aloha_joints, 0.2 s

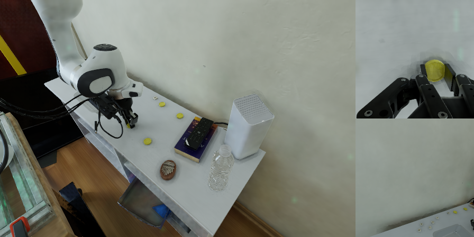R joints -5 42 -1 -140 -8 184 2, 422 -25 14, 0 0 -100, 0 100 0, 31. Camera 191 -573 577, 50 51 -70, 70 -72 -3
[-0.081, 0.729, -0.016, -2.452, -0.136, 3.205, 0.040, 0.35]

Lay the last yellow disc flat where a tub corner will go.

[-0.078, 0.722, -0.017, -2.459, -0.135, 3.207, 0.041, 0.05]
